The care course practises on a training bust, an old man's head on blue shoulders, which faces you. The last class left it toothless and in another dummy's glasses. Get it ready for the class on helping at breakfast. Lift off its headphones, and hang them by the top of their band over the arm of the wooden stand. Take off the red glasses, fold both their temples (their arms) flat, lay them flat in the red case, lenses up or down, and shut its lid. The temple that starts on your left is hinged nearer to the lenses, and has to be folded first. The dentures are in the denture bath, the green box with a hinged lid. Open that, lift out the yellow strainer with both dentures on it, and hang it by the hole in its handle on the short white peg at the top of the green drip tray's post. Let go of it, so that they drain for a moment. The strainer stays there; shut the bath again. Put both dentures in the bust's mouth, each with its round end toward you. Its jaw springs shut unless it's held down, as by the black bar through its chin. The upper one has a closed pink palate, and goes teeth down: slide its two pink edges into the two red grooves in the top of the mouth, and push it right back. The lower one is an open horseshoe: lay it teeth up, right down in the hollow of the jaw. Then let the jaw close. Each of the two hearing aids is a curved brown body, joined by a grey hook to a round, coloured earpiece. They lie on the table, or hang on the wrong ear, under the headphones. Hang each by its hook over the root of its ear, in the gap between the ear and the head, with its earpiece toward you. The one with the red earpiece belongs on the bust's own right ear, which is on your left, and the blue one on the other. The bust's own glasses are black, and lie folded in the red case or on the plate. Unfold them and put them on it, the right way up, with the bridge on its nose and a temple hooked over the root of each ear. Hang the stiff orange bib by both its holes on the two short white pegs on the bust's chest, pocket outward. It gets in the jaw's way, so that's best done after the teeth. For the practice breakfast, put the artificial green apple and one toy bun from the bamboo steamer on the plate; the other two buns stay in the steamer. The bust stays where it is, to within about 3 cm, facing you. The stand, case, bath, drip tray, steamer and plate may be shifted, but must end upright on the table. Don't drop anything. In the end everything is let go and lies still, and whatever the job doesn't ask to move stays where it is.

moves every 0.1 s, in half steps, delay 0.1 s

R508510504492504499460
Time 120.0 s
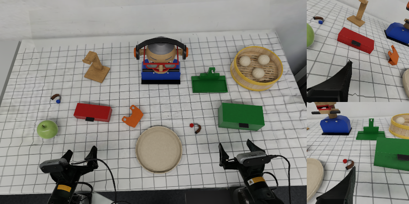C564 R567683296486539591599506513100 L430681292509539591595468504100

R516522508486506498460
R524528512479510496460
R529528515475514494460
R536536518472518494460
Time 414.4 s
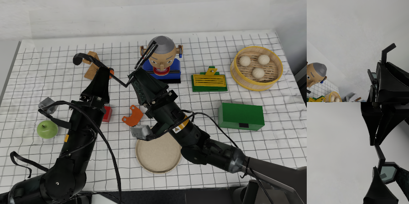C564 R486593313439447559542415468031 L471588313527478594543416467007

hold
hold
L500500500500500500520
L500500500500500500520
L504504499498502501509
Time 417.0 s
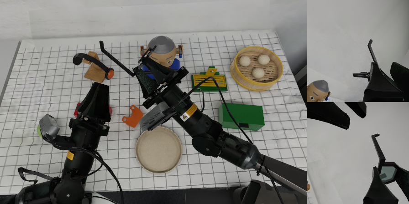C564 R489594320433465566560422519031 L470591305531455584560441446026

R525494509457484523490 L513504490532498531500
R526494508457486523490 L513502490533496530500
R526494505457486523490 L513502490534498532500
R526494501459486522490 L514504489534498532500
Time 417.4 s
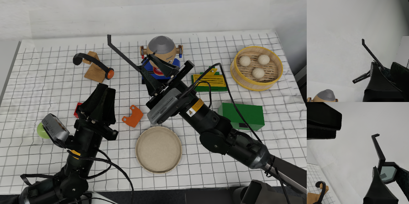C564 R492594322432473568565436541031 L472593304539448576570464439026

R526494501457486523490 L517508489533498533500
R526494498457488523490 L517508489533498533500
R526494495457488523490 L518510491532498531500
R527494492457488523490 L520512493530498532500
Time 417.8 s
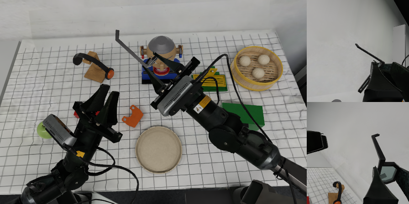C564 R495594322430482569568456558031 L474594303548443567576490436026

R527496492457488523490 L518512494530498532500
R527496489457490523490 L518512494530500532500
R526496488457490523490 L520514493530500532500
R526494485457490523490 L521514491530500532500
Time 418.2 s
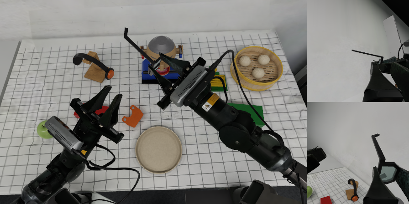C564 R498595322428490568569479570031 L476595303557442558578516439026

R527494482457490523490 L520512490532500531500
R527496479456492521490 L518510491532500531500
R526496478456492521490 L519508488533502530500
R525496476457492520490 L519504488533502530500
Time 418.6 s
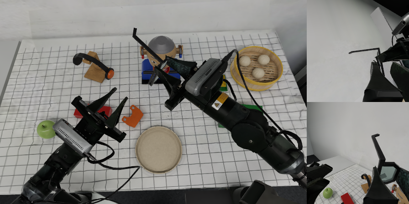C564 R502595320425498567566507574031 L479599302568447551573542446026

R526498475459494519490 L517502487533502530500
R526498472459494519490 L519504488532502531500
R525498471456494521490 L517504489532502531500
R525500471457494520490 L517504489533500530500
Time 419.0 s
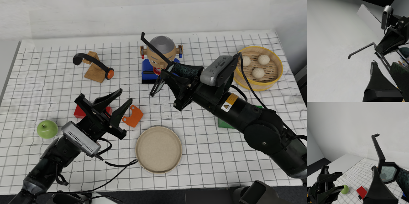C564 R505595317424505565563528572031 L481601303576452544565561455026

R524500472457494520490 L517506489534500532500
R521502474457494520490 L517508489533500533500
R516504475456494521490 L517508489532500531500
R512506476456494521490 L518508491532502531500
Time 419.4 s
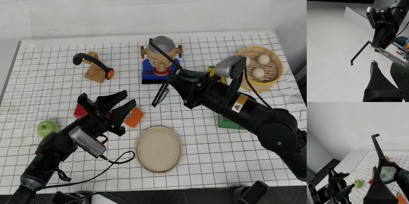C564 R508597314422513561557554562031 L484603302585462538550582471026

R509506478459492522490 L517508492532500531500
R504506482459490522490 L517508492530500532500
R499506483460488523490 L517510492530500532500
R495508486460486523490 L516512495530498532500
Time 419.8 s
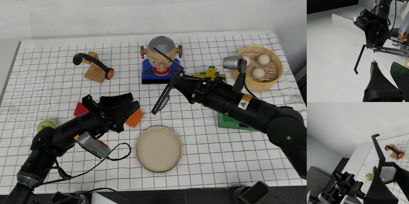C564 R510599313418518555548574548031 L487605301590472532533593487026

R490514493460486523490 L514514499528496534500
R486520501460486523490 L510510503520498523500
R484524505460486523490 L504506505509498511500
R487522503471488515490 L502502503
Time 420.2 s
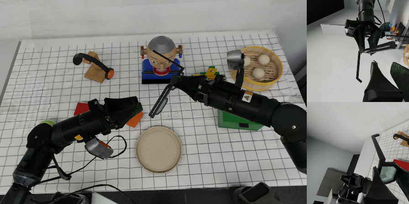C564 R509600312413517547535588533031 L489607300594483530517598503026

R487524503473488514490
R488522501474490512490
R490522503473490514490
R490522503471488515490
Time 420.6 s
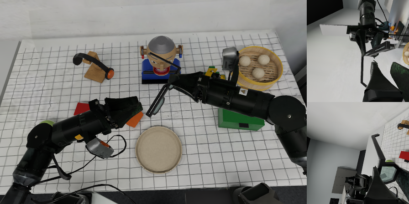C564 R507602313410516542527594522031 L489607300594483530517599503026

R490522503471488515490
R488522501471488515490
R492518499479490511490
R495512496486494508490
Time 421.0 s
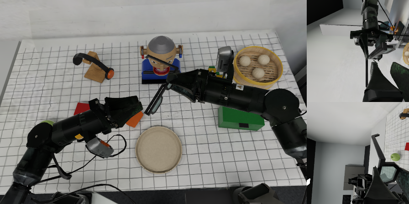C564 R506605315408514535518598508031 L489607300594483530517599503026

R496508495492494503490
R498506494496496501490
R498506494
R498504494
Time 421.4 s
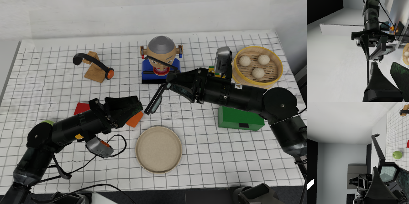C564 R506605315407514534516599505031 L489607300594483530517599503026

R498504494
R498504497
hold
hold
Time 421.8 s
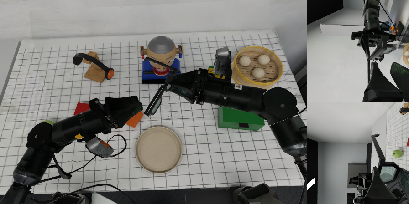C564 R506606315407514533516599504031 L489607300594483530517599503026

hold
L512496503500502500500
L522492506
L525490506
L522490506
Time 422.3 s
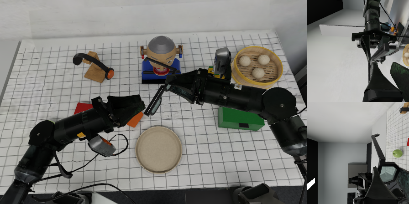C564 R505606315407514533516599504031 L491606301594484529517599502026

L519492505500502500500
L518492504
L514494502
L514494502
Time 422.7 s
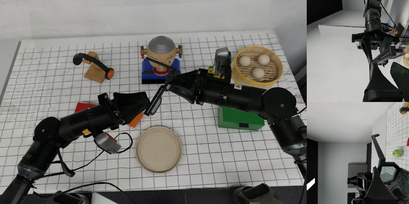C564 R505606315407514533516599504031 L494605302595484528516599502026

L515494503
L515494503
L510496503
L506496501
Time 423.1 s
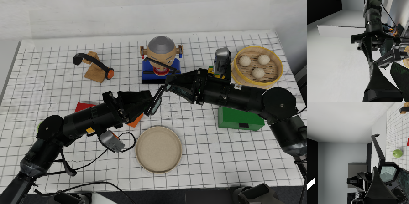C564 R505606315407514533516599504031 L496605303595485528516599501026

L502496499
L502496499
L502496499
L502496496
L500496497
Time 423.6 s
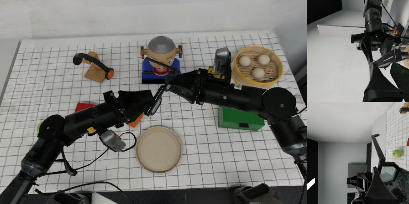C564 R505606315407514533516599504031 L496605303595485528516599501026

hold
hold
hold
L500498500500500500495
L500498500500500500495
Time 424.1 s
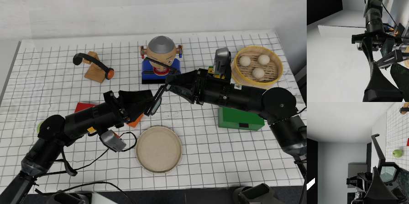C564 R505606315407514533516599504031 L497605303595484528516599502025

L500498500500500500492
L500500500500500500492
L500500500500500500492
L500500500500500500494
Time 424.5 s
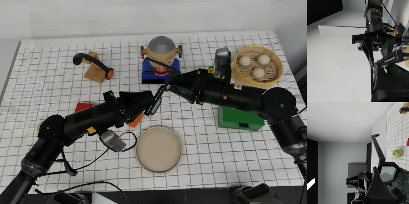C564 R505606315407514533516599504031 L497604303595484528516599502013

L500500500500500500495
hold
hold
hold
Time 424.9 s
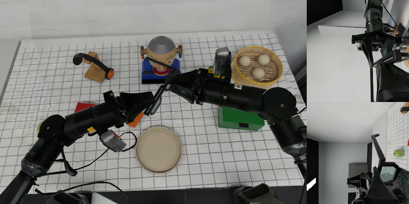C564 R505606315406513533515599504031 L497604303595484528516599502007

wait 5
R505506506498506501490 L493504513494486502500
R509508515495512504490 L486508528490470503500
R510512520494516505490 L479510539485460504500
R510510520495518506490 L475508539484456505500
R511506517495520506490 L474506538484456502500
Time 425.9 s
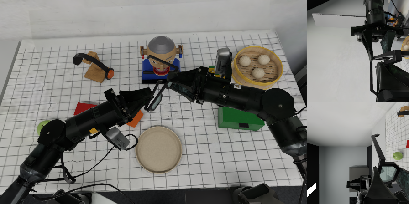C564 R507608318409513538514599500031 L495606307590488543513599499007

R512504516496520505490 L471504535485454504500
R512504516496520505490 L470504533486454505500
R512504516498522507490 L467504533486454505500
R512500516498522507490 L467500533489454506500
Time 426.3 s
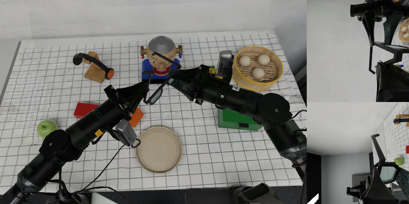C564 R508610321412513546512599495031 L492608313578495562511599494007

R512500516498522507490 L466498531490454507500
R512498516498522507490 L468496530492454509500
R515500516498522507490 L468498530492456509500
R514500512498516504490 L476496521495468506500
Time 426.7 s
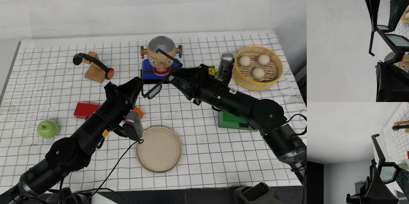C564 R508611324418512556508599491031 L488609318558504581507599490006

R513498510498514504490 L476494518495472506500
R512496509498514504490 L478494517498472507500
R513498510499516506490 L476494518498470507500
R512496506501512504490 L480494513499478506500
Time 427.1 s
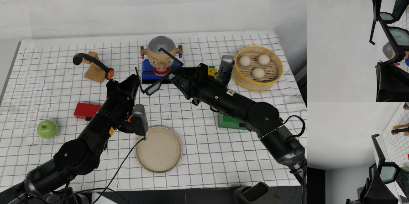C564 R509612326421512560506599488031 L486610320546509588506599487006

R513494507501514504490 L481490515499476506500
R515494509501516504490 L481488515500474507500
R514494512501518504490 L477488515499470508500
R513494507501512504490 L481488512502478506500
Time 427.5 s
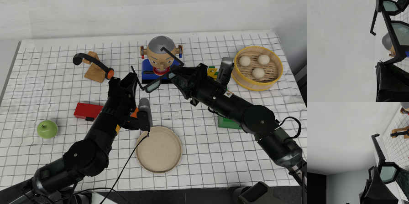C564 R509614327425512565503599486031 L484611322532514594503599484006

R512492503502508503490 L486488505504488502500
R511490501504506502490 L490488503506494501500
R511488501504506502490 L490486503506496501500
R511488501504506502490 L491486505506496501500
